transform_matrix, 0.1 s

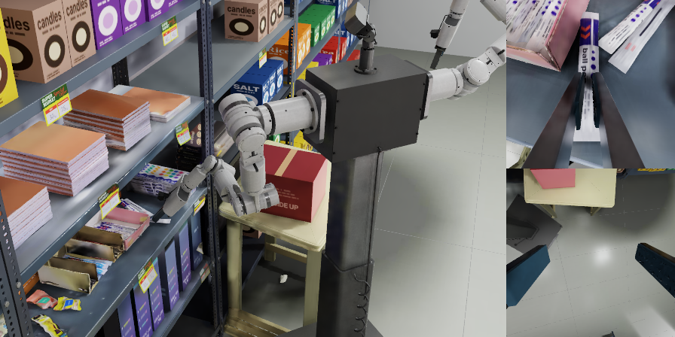R 260 -497 544, 28 2 -96, 61 -78 16, 94. L 455 543 24, 32 56 -76, 87 -50 0, 8. Base. Head 54 46. Camera -1432 1028 1348, 78 -36 -50, -42 -91 0
right matrix: 0.743 0.608 0.278 0.260 0.629 -0.777 0.017 -0.497 0.227 0.162 -0.960 0.544; gripper: 0.094
left matrix: 0.380 0.868 0.320 0.455 0.659 -0.497 0.564 0.543 0.649 -0.003 -0.761 0.024; gripper: 0.008
base: 0.000 0.000 0.000
head: 0.948 0.798

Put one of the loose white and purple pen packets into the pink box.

right matrix: 0.744 0.608 0.278 0.260 0.629 -0.777 0.017 -0.497 0.226 0.162 -0.960 0.544
left matrix: 0.387 0.858 0.338 0.464 0.655 -0.514 0.554 0.534 0.649 0.007 -0.761 0.032; gripper: 0.000
head: 0.947 0.798
